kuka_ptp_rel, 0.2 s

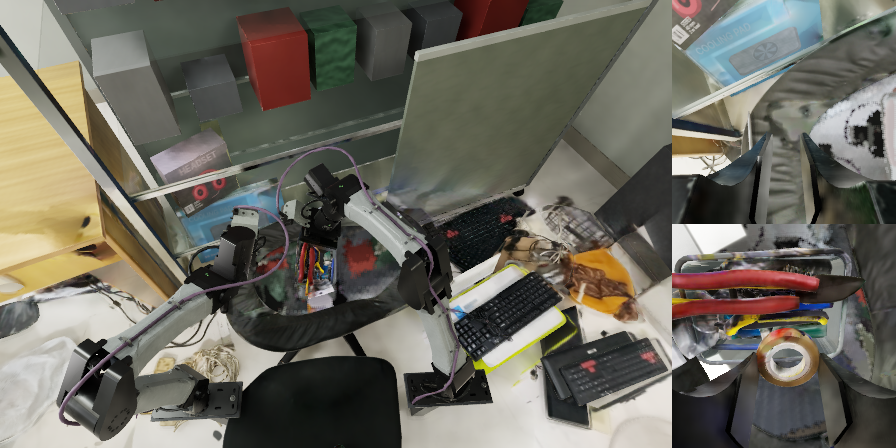R joints 36 126 122 -69 -18 -46, 363 -9 531, 4 41 -91, 100 -9 1, 48. L joints -31 72 46 -6 -29 -5, 345 196 562, 88 4 -47, -6 -98 -18, 22. Camera -150 -11 1383, 56 -4 -83, -5 -100 1

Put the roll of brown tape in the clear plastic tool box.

R: PTP_REL {A1 -0.38, A2 1.95, A3 3.37, A4 -1.42, A5 -0.12, A6 -0.60}
R: GRIP(3.5)
L: GRIP(22.3)
